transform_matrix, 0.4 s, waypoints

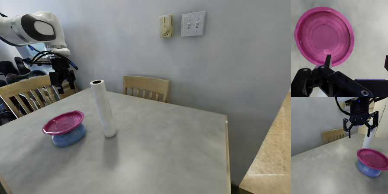R 570 175 206, -15 -7 -99, 85 49 -17, 88. Camera 286 -468 429, 76 47 -45, 49 -87 -8
matrix: -0.498 0.854 -0.151 0.570 0.867 0.492 -0.074 0.175 0.011 -0.168 -0.986 0.206; gripper: 0.088

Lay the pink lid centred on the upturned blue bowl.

matrix: -0.489 0.859 -0.149 0.572 0.872 0.483 -0.077 0.175 0.006 -0.168 -0.986 0.206; gripper: 0.087
